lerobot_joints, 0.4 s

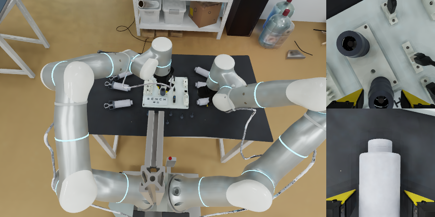R joints 36 -35 -34 129 -46 52 -53, 552 -271 22, 0 0 -100, 98 19 1, 59. L joints -28 -62 23 82 27 33 -4, 598 20 66, 0 0 -100, -50 -87 1, 48. Camera -95 20 1034, 49 0 -87, 4 -100 3
{"right_j1.pos": 36.4, "right_j2.pos": -34.9, "right_j3.pos": -34.0, "right_j4.pos": 128.7, "right_j5.pos": -45.7, "right_j6.pos": 52.3, "right_j7.pos": -52.6, "right_grip.pos": 70, "left_j1.pos": -28.5, "left_j2.pos": -61.5, "left_j3.pos": 23.0, "left_j4.pos": 82.3, "left_j5.pos": 27.1, "left_j6.pos": 33.4, "left_j7.pos": -4.3, "left_grip.pos": 56}

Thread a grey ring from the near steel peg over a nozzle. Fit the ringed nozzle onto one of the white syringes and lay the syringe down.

{"right_j1.pos": 36.1, "right_j2.pos": -35.2, "right_j3.pos": -33.9, "right_j4.pos": 128.5, "right_j5.pos": -45.4, "right_j6.pos": 52.4, "right_j7.pos": -53.1, "right_grip.pos": 33, "left_j1.pos": -28.5, "left_j2.pos": -61.6, "left_j3.pos": 23.2, "left_j4.pos": 82.4, "left_j5.pos": 27.4, "left_j6.pos": 33.8, "left_j7.pos": -4.8, "left_grip.pos": 24}
